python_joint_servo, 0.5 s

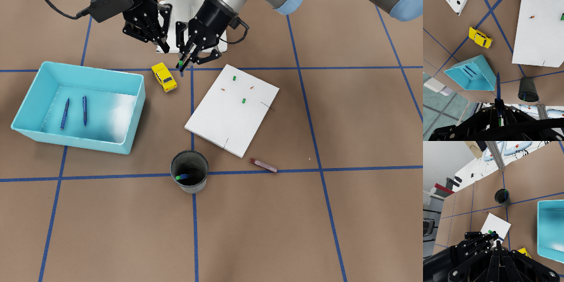R joints 29 -62 127 -82 101 83, 376 -67 301, 26 45 -85, -4 -88 -48, 0. L joints -21 -123 -112 -121 -86 132, 393 -30 253, 41 -57 -71, 60 76 -26, 11. Camera 847 -9 802, -41 7 -91, 6 100 5
right.servo_j([0.507, -1.079, 2.211, -1.430, 1.755, 1.446])
right.gripper.move(0.000)
left.servo_j([-0.366, -2.153, -1.947, -2.114, -1.506, 2.307])
left.gripper.move(0.011)

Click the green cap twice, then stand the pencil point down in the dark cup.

right.servo_j([0.560, -0.815, 2.145, -1.898, 1.838, 1.598])
left.servo_j([-0.283, -2.092, -1.916, -2.355, -1.277, 2.579])
left.gripper.move(0.000)
